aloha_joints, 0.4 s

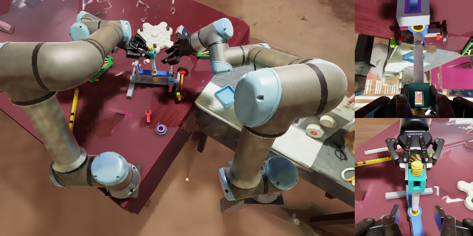R joints 101 -77 112 -151 -46 125, 516 127 231, 18 75 -64, 97 -23 0, 56. L joints 91 -69 97 -92 -153 120, 534 206 231, -18 -89 -42, 98 -20 0, 33. Camera -198 44 975, 47 3 -88, 3 -100 -1
[1.593, -1.203, 1.689, -1.604, -2.662, 2.087, 0.38, 1.766, -1.348, 1.959, -2.643, -0.798, 2.187, 0.64]

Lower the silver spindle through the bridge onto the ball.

[1.594, -1.195, 1.696, -1.618, -2.662, 2.087, 0.00, 1.766, -1.348, 1.959, -2.643, -0.798, 2.187, 0.64]
